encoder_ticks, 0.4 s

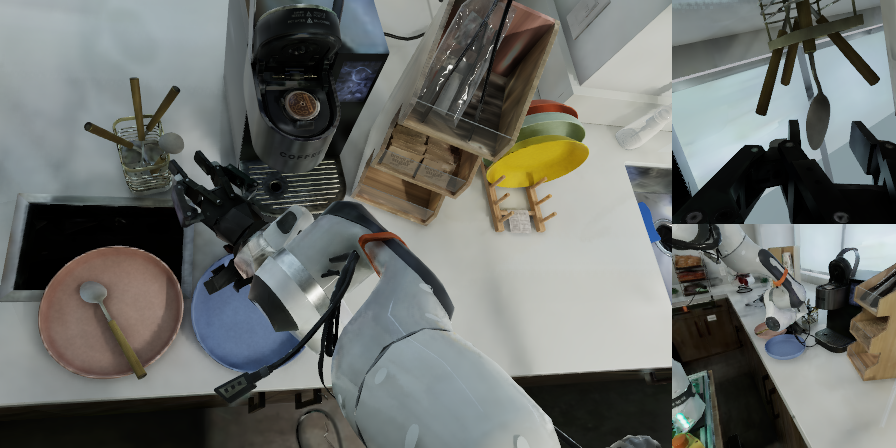R joints -3 17 14 -127 149 129 -151, 679 216 173, 82 57 -9, -53 80 28, 42. Camera 300 201 864, 36 -27 -89, -10 -96 25
2018,2236,2206,601,3740,3518,332,42

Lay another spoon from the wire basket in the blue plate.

2026,2260,2209,636,3744,3534,329,42
